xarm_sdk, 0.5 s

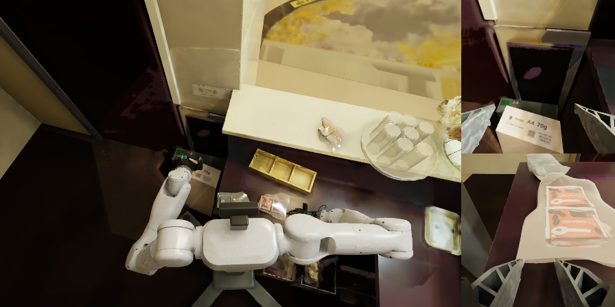R 168 -260 18, 25 78 -58, 95 -30 1, 30. L 450 201 134, 78 -10 -61, -14 -99 -2, 83. Camera -126 34 1279, 46 -2 -89, -4 -100 0
right.set_servo_cartesian([167.6, -259.6, 18.5, 179.5, -54.6, 73.0])
right.set_gripper_position(306)
left.set_servo_cartesian([449.8, 200.5, 134.3, -178.4, -52.3, -9.5])
left.set_gripper_position(850)

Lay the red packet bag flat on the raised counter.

right.set_servo_cartesian([168.3, -250.3, 17.9, 180.4, -54.7, 72.3])
right.set_gripper_position(0)
